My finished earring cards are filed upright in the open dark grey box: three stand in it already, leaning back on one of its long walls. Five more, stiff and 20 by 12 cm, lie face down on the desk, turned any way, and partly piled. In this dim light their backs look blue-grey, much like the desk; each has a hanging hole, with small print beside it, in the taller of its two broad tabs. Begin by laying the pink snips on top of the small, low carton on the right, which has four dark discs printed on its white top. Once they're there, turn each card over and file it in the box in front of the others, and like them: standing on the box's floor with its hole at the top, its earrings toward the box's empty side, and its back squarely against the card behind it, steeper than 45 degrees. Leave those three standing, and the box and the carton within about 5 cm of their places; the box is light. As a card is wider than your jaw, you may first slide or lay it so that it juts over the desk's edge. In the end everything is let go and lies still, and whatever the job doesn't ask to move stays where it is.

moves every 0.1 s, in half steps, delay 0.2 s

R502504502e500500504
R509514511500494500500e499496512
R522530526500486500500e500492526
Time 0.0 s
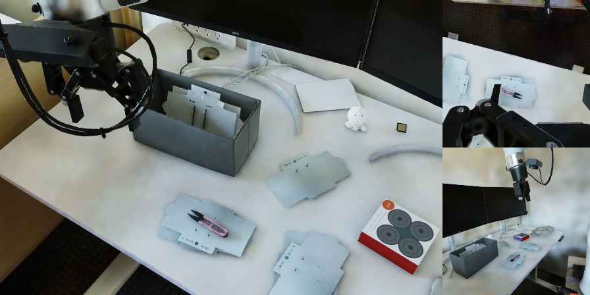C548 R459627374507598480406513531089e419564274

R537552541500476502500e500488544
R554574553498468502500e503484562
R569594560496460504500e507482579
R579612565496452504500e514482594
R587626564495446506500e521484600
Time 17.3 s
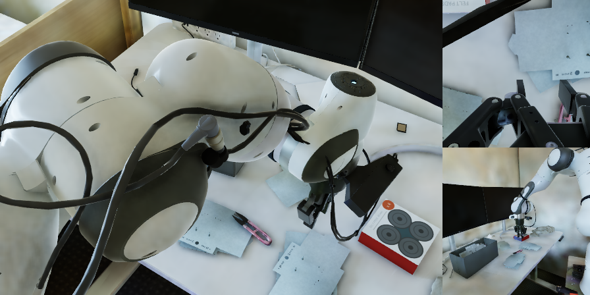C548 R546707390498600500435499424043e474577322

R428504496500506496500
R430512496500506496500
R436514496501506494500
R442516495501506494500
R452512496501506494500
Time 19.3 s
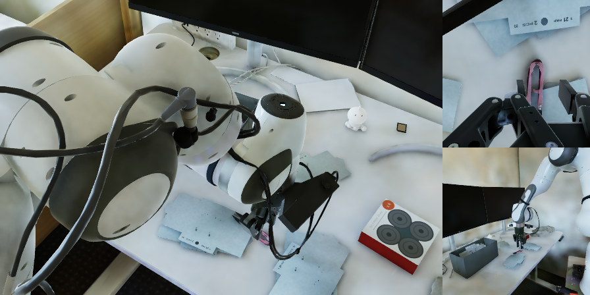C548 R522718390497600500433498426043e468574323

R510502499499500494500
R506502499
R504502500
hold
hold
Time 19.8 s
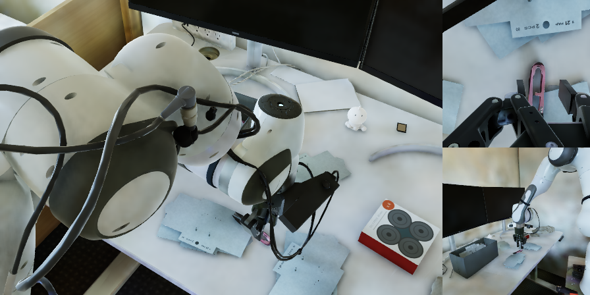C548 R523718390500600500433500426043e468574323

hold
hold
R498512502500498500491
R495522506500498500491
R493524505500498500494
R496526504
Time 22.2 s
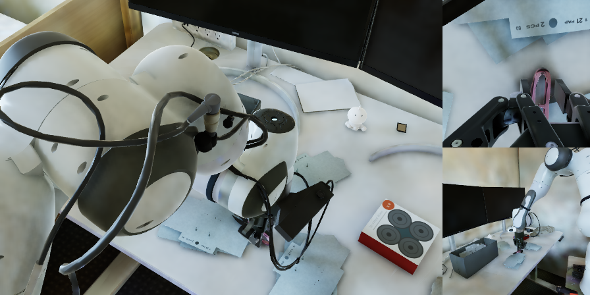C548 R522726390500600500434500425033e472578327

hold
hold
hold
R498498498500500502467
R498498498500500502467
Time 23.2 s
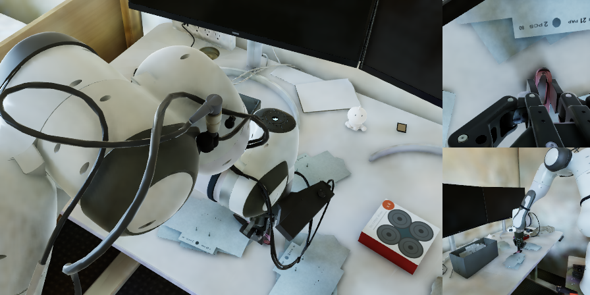C548 R523726390500600500434500425019e472578327

hold
hold
hold
hold
hold
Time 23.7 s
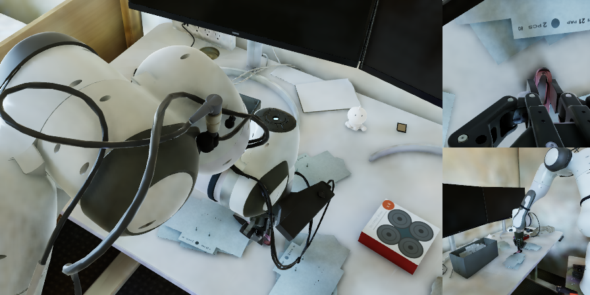C548 R523726390500600500433500425019e472578327

hold
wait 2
R510484501
R522468500
R548454498
R569444496500498498490
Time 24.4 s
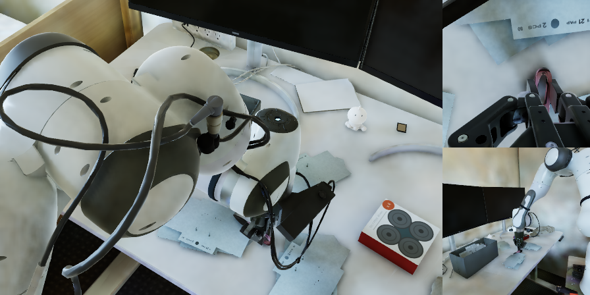C548 R523726390499600500434499425019e473578326

R563448493
R567452494
R571454494
R558464497
R568466498498498498490
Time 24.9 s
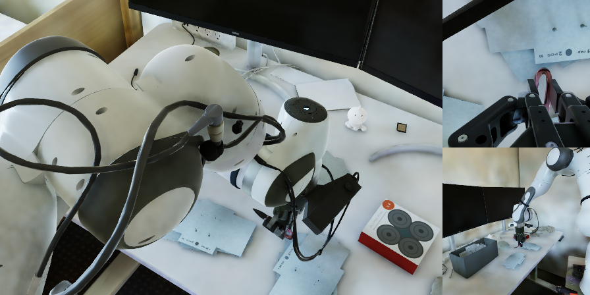C548 R534719389499600500434500425019e474578324

R574470498498496500490
R566478500
R576480501
R584482499500496500490
R572488500
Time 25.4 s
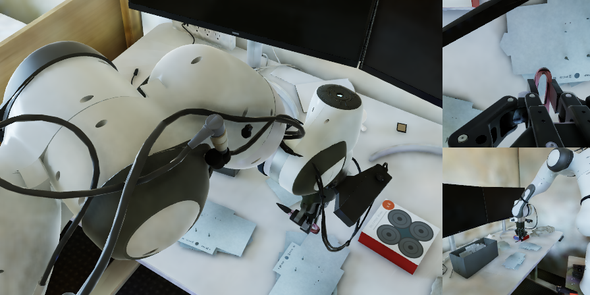C548 R546711388500600500435499424019e476579322

R580488501500496500490
R586488500500494500490
R576492501
R584494499500492500490
R590496500498490500490
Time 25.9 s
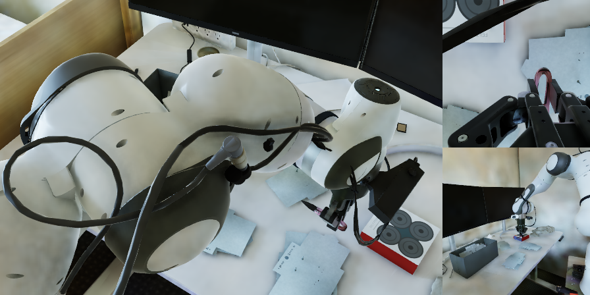C548 R559708387499600500438500422019e481582322

R578498501498490498490
R586502502498492498490
R594504500498494498490
R582506499
R593512498
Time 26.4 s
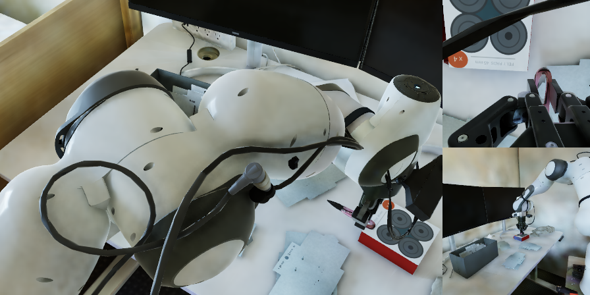C548 R572705387499600501442500419019e487588322

R599516497496496498490
R587516498
R586524500
R580530499
R574532500496498496490
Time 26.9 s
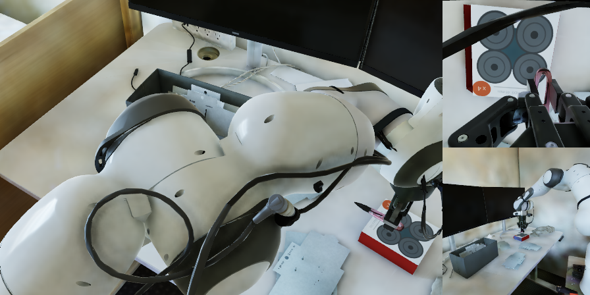C548 R586706386498600502443500418019e494597323

R564530500494498495490
R554530501494498495490
R544530500495498493490
R538528499493498493490
R532526499493498493490
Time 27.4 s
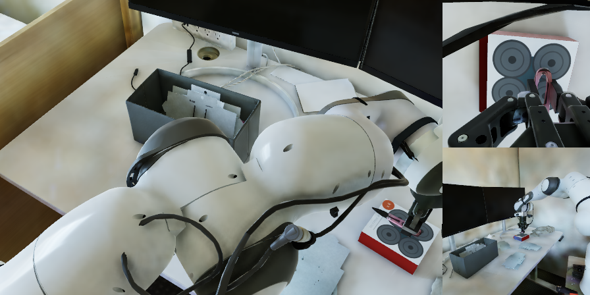C548 R595710386497600503444501417019e499607324

R528520498491498493490
R524520498491498493490
R520520498491498493490
R518516500491498493490
R516516497491498493490
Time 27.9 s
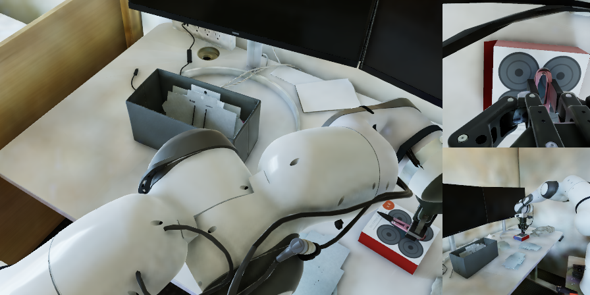C548 R598714386497600504444501417019e501612325

R514514497491498493490
R514510497491498493490
R514508497491498493490
R514506497491498493490
R512506497491498493490
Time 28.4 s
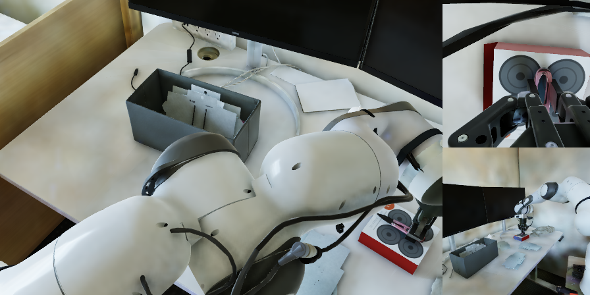C548 R599716386496600504444501417019e502614325

R512506497491498493490
R510506499491498493490
R508504501494500495490
R504502500
hold
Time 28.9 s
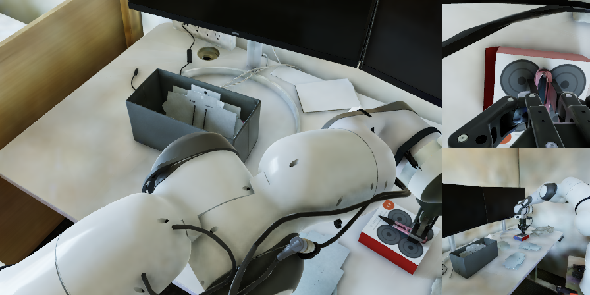C548 R600717386499600500446500416019e502615327

R502498496
hold
hold
hold
hold
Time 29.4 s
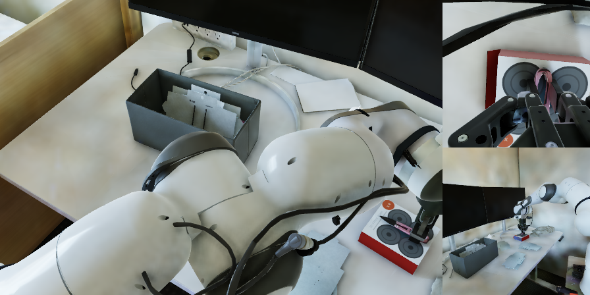C548 R601716386500600499445500417019e502616327

R498500500500500500520
R498500500500500500520
R498500500500500500519
R498500500500500500511
hold
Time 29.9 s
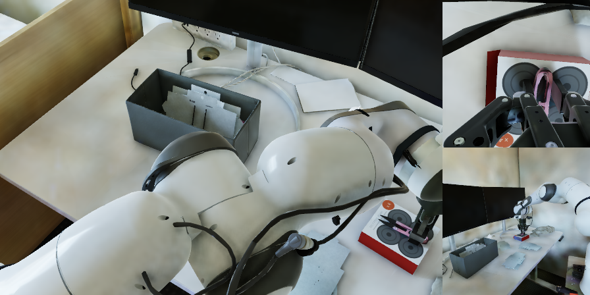C548 R601716385500600499444499417032e502616327

hold
hold
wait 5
R488482499502500500540
R480464498502500500540
R454446494500500500540
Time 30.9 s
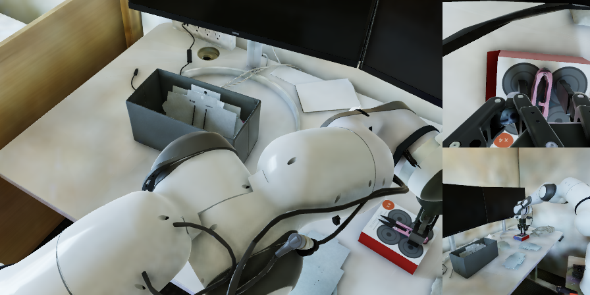C548 R601716386500600499444499417041e501614327

R431430490500500500538
R407436484500500500528
R393446479500500500519
R408464476500500500509
R404480474
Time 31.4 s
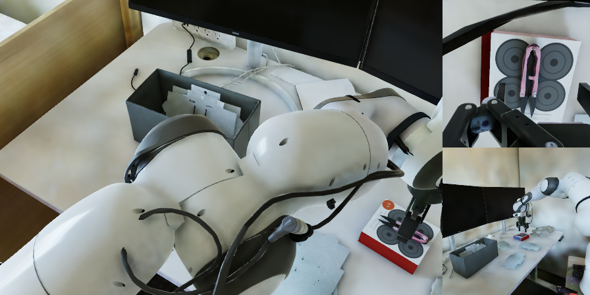C548 R593709386499600499444499417084e498606326

R402490473
R416494479
R412498478
R408498478
R421496481504502498500
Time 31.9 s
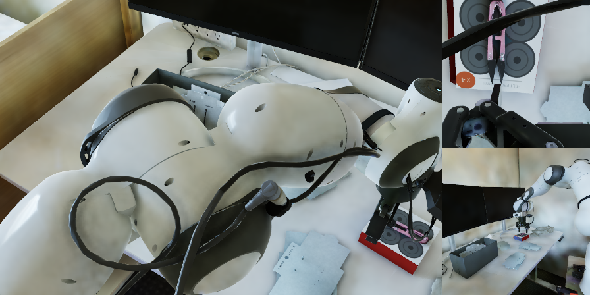C548 R578707384499600498445497416089e490592322

R415498481504504498500
R411500480506504497500
R425498483506504497500
R419502483506504499500
R415504483504504498500
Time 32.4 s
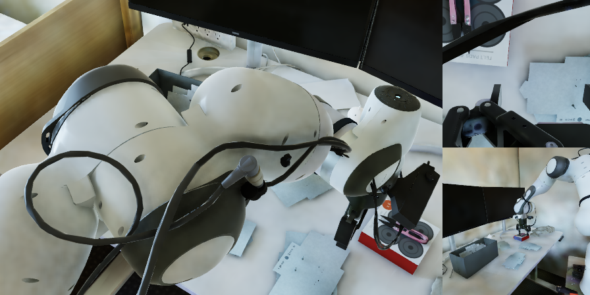C548 R563710383499600497445497416089e483584321

R429502484506504499500
R425506485506504499500
R421510485506504497500
R433508486504504496500
R435514488504504496500
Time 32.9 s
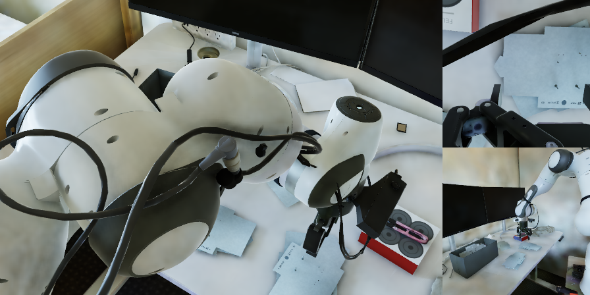C548 R549713381499600498446497416089e478579319

R445514489504504496500
R451516492504504496500
R461510493
R472510496
R482508496
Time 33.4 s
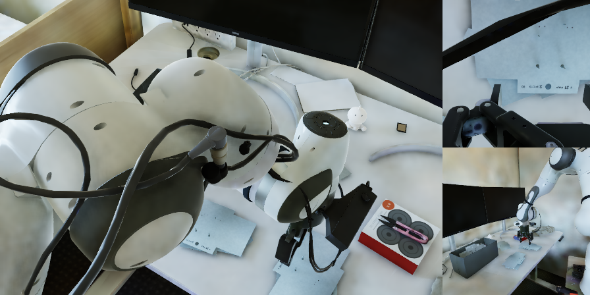C548 R537719379498600498445497416089e475577319

R490506497503502494500
R494506497
R500504498
R504506498
R506510499
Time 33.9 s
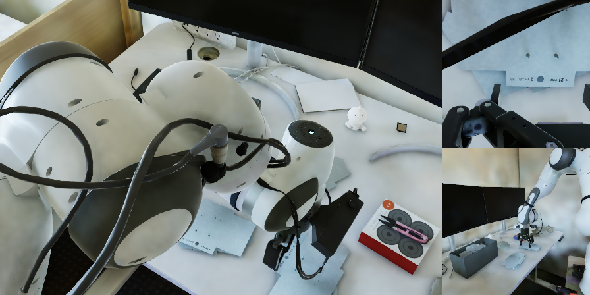C548 R533723378498600499445498417089e474577320

R508508499
R510510501
R512510501
R514508501
R514504501
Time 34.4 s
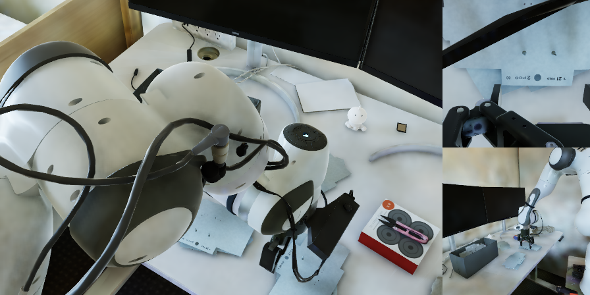C548 R531724378498600499445498417089e474577320

R514502501
R514500503
R512500501
R508502501
R504502500
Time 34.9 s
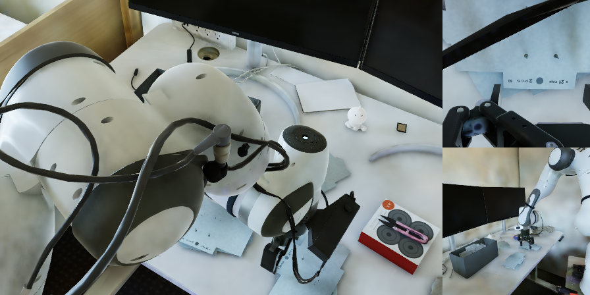C548 R533725378500600499444499417089e474577320

hold
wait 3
R500504500
R500508498
R500514498
R500518498
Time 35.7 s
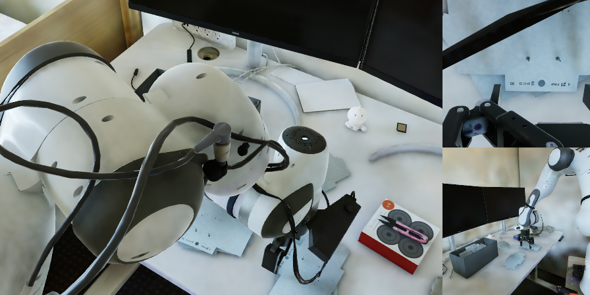C548 R533725378500600500444500417089e475578321

R500516500
R500514500
R500510502
R502506502
R502504502
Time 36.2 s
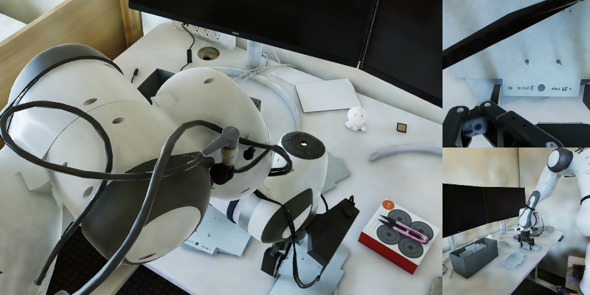C548 R533728378500600500444500417089e476579321

hold
hold
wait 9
R500500500500502502479
R500500500500502502479
R500500500500500502482
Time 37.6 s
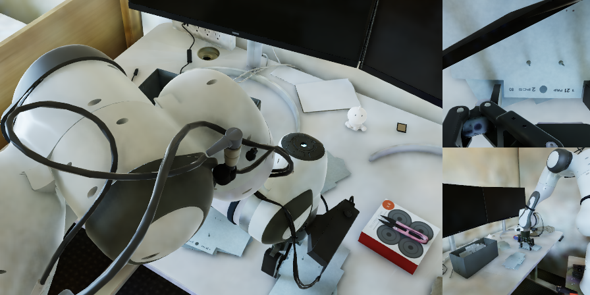C548 R533728378500600500444500417087e476579322

R494502497500500502488
R494502497500500502489
R496500498500500502489
R496500498
R496500498
R496500498
R496500498
R496500498
R496500498
R496500498
R496500498
R496500498
R496500498
R496500498
R496500498
R496500498
R496500498
R496500498
R496500498
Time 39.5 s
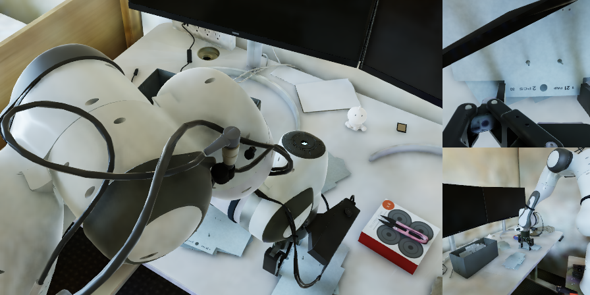C548 R533728378500600499444500417080e476579322

hold
hold
R480484498
R462468499
R430450498
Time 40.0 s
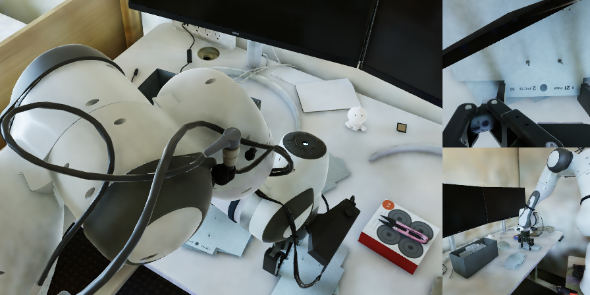C548 R533728378499600500444499417080e475578321

R406430498
R400422493
R403420489501498492490
R419430485501498492490
R421438487501496492490
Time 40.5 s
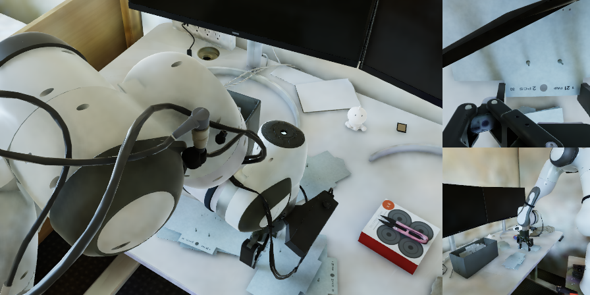C548 R519722380496600500445498417080e468573320

R418444491501494492490
R426450494501494492490
R422456499501490492490
R419458503501486492490
R425464507501484492490
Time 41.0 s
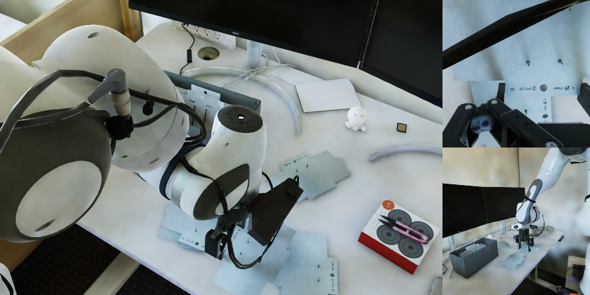C548 R503715380496600500447498415080e454566317

R425470513501478490490
R422476519501474490490
R432480520503476492490
R430484524503472492490
R429488528505468492490
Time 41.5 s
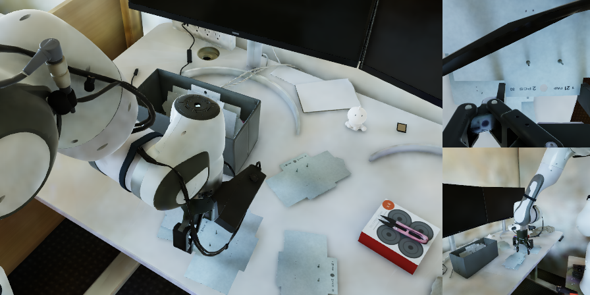C548 R485712383496600498460497409080e444564317

R441488527505470492490
R437490531505468490490
R435492534507466491490
R445492531507470491490
R441492533509468491490
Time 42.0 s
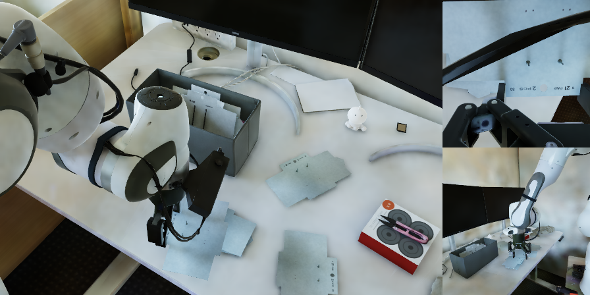C548 R472713387496600497476496403080e439563317

R437492537509466491490
R445492533509470491490
R437492535509468491490
R433494536509466493490
R441494535509470493490
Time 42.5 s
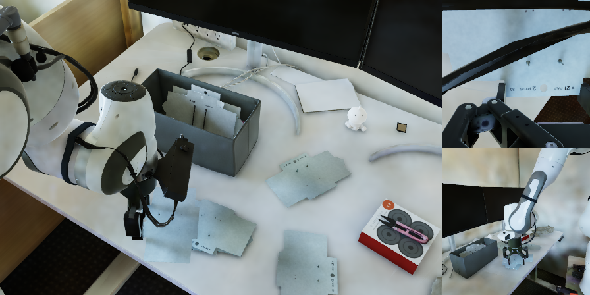C548 R458714391496600496496496400080e437563318

R437496537509468493490
R430496538509466493490
R436498539509470493490
R428498542508470495490
R424498546510470497490
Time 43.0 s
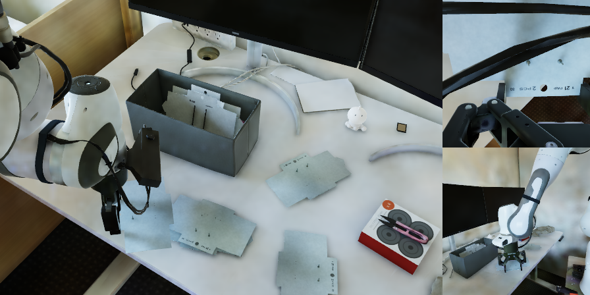C548 R445714394498600496515496401080e434563319

R428498548510474497490
R421498549510474499490
R415498551510474499490
R419498549508476499490
R413500549508476499490
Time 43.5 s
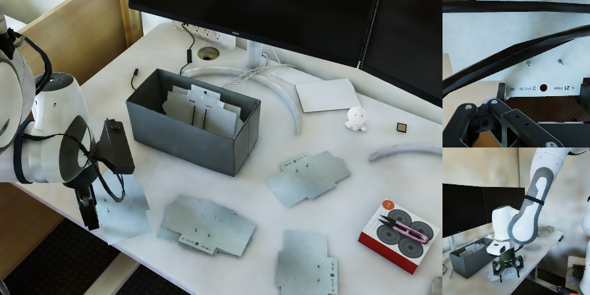C548 R431715397499600496535496406080e433564322

R410502546508476499490
R416502543508478501490
R412506542506478501490
R408508542506476501490
R414510541506480501490
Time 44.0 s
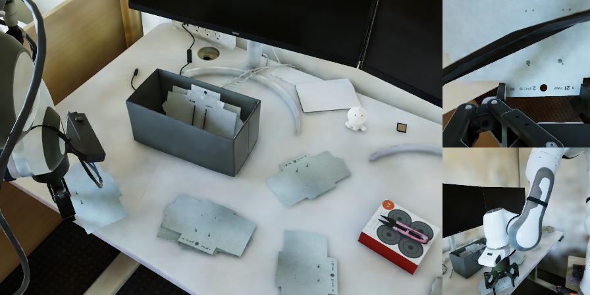C548 R416716401500600497550497414080e435566327

R414518539504480500490
R424524538504482498490
R431526536504484498490
R445524533504488500490
R457526530504492500490
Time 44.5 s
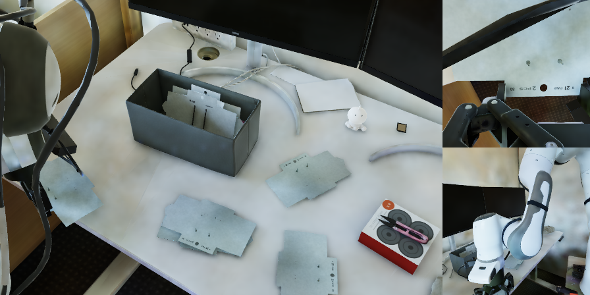C548 R401718404500600498563498422080e437569334

R469526529504496498490
R475526528506498499490
R478524526506498499490
R480518524506498499490
R482516525506500499490
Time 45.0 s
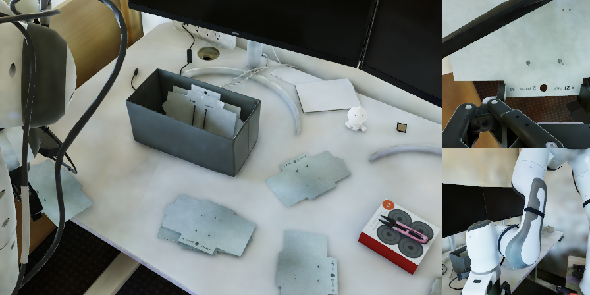C548 R394723406499600497567498426080e438573341

R484516525508500499490
R486516523508500499490
R488514523508500499490
R488512523508502499490
R490508523508502501490
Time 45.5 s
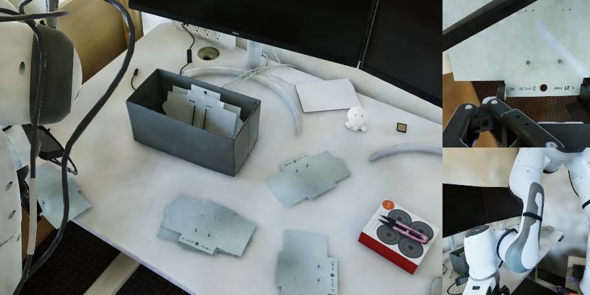C548 R393726406500600496569497427080e438576344

R490504523508502501490
R490502523508502501490
R490502523510500501490
R490500521510500499490
R490500517508500501490
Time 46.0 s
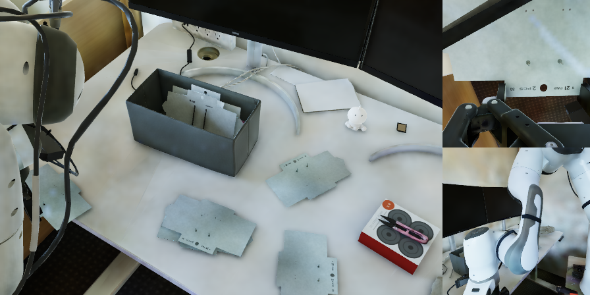C548 R393727406500600496568497427080e438577346

R491500511
R495500506
hold
hold
hold
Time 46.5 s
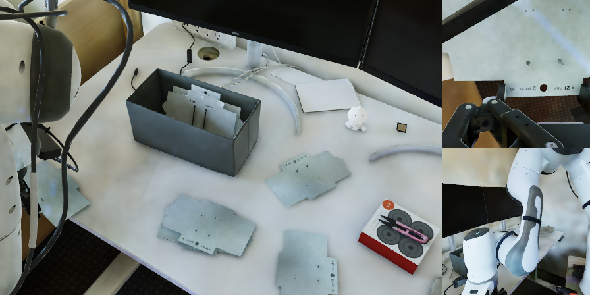C548 R391727409500600500568500427080e437577346

hold
hold
R500500498500500500514
R500500498500500500510
R500500498500500500510
hold
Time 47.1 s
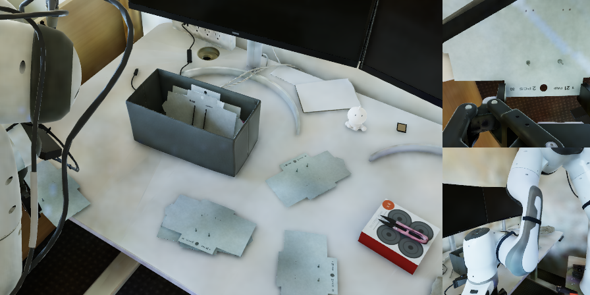C548 R391728409500600500568500427083e437577346

hold
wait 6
R500498498507500493500
R500494498513500485500
R498490498522500476500
R500480496529500466500
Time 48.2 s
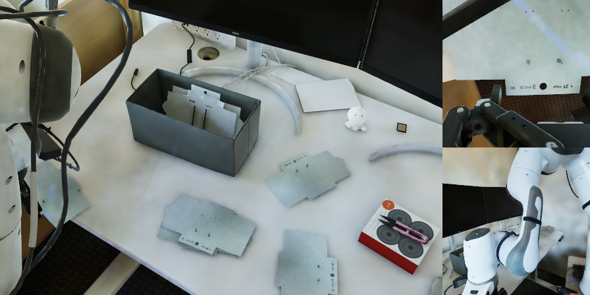C548 R391728409501600501568500427089e436577346

R502472498536500461500
R506468501540500459500
R514466501540502457500
R518468506540504455500
R519468508540504455500
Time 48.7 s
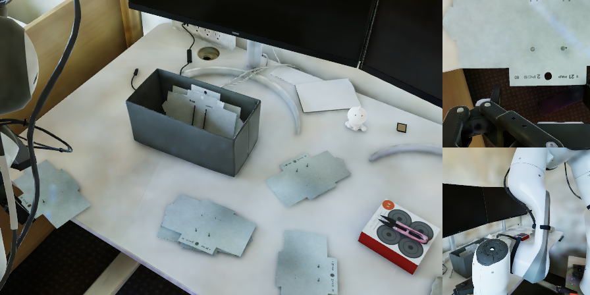C548 R389729408520596519570500428089e425576345

R519470512542502457500
R517472514542502457500
R515476515542502457500
R513482513540502459500
R511488515538502459500
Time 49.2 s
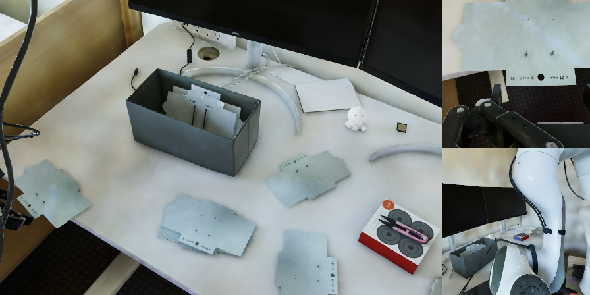C548 R391725408545578544569500428089e414576343

R510492519538502459500
R508494521538502459500
R508496521540502459500
R508498521540502459500
R508500521538502457500
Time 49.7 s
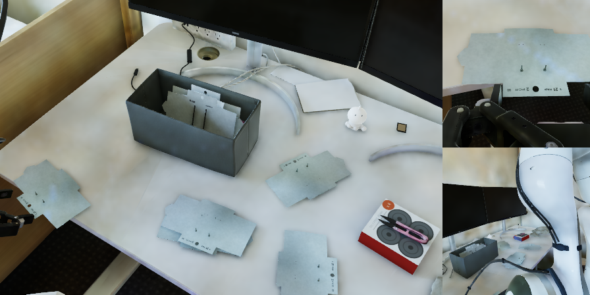C548 R393722409560555559570500428089e404581345

R508500521538502457500
R508500521538502459500
R506502519538502459500
R507502517533504465500
R505500514529504468500
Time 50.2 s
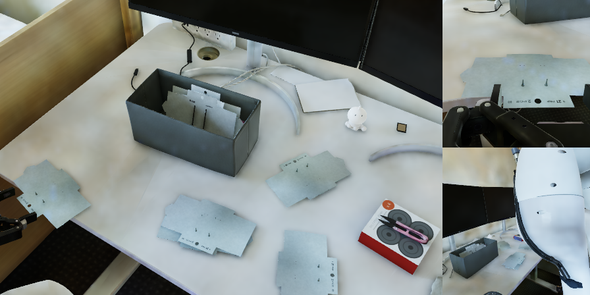C548 R394721411569524569571501429089e391594351

R503498512520504476500
R503496510516504481500
R501492506509504487500
R502490504507504491500
R502488502505504492500
